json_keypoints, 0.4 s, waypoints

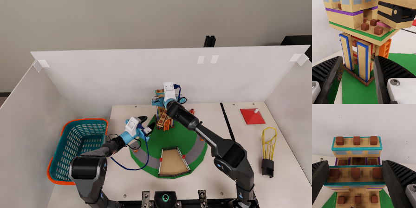R 501 17 240, 80 10 -59, 12 -99 0, 77. L 409 111 140, 70 -68 -23, -70 -71 0, 43. Camera -80 70 905, 63 0 -78, -2 -100 -1
{"right": {"points": [404.4, 4.7, 310.0, 495.1, 64.8, 239.6, 506.8, -31.8, 239.6]}, "left": {"points": [325.4, 193.1, 167.3, 387.0, 88.9, 139.9, 431.1, 133.9, 140.1]}}

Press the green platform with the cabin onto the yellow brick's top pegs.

{"right": {"points": [405.3, 8.2, 287.2, 493.8, 43.0, 208.7, 499.7, -13.1, 210.8]}, "left": {"points": [325.3, 193.0, 167.2, 386.8, 88.8, 139.7, 431.0, 134.1, 139.9]}}
